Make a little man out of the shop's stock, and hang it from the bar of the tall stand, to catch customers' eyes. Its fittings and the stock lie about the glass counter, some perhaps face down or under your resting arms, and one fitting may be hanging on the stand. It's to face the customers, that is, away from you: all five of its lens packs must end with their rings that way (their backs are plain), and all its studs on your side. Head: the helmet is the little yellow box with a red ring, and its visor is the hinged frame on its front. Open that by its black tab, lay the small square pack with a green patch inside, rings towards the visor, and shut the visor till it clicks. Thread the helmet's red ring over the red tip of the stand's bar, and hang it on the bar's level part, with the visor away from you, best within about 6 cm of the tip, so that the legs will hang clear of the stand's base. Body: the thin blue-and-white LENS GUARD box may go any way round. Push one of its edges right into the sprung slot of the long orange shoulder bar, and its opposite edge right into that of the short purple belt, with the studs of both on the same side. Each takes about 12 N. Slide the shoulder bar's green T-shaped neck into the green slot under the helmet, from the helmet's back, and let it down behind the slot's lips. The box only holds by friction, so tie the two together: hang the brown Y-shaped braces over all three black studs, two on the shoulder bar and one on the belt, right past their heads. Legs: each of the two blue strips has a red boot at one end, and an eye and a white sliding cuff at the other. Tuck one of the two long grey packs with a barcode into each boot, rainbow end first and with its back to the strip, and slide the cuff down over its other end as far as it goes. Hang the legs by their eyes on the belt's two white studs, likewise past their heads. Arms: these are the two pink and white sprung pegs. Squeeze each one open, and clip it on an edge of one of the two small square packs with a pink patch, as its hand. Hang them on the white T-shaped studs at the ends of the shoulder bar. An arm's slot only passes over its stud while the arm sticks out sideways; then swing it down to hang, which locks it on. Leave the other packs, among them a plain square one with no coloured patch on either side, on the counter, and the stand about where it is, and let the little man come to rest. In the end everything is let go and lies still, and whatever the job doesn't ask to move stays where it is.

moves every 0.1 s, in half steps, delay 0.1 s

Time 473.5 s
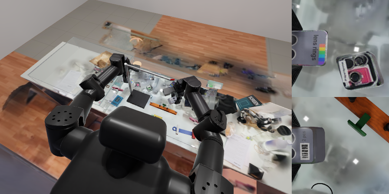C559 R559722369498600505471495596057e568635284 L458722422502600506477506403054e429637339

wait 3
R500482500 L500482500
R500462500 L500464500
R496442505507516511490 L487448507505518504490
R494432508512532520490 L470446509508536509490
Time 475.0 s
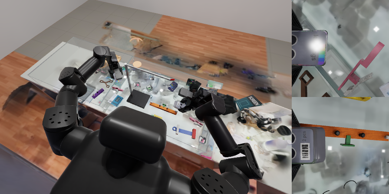C559 R565702339472593522536489593057e594644241 L433708421488597521404494474054e409625340

R543524376491494493490 L461476492496570518490
R546528378490490490490 L470476486495570516490
R538526400492492491490 L480478477493572515490
R531522425493494492490e510476442 L491480467490574515490
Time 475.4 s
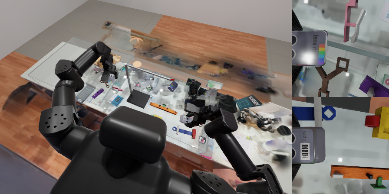C559 R573708314476596514530494595057e600639224 L426706417489597523406482528054e407617342

R514510463e501492470 L503486451487574513490
R503502490 L516490441485574509490
R500494503 L530494424483574505490
R501494506 L540496411483574502490
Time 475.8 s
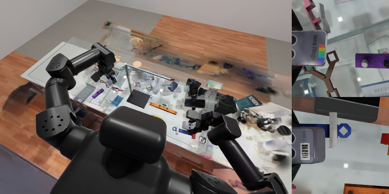C559 R575710309477597511529496596057e601636218 L429706403494599516435484574054e399612339

R501494506 L554500403484570495490
R502494504 L562502396483566492490
R502494504 L567502393486562489490
R501494506 L573502392488558486490
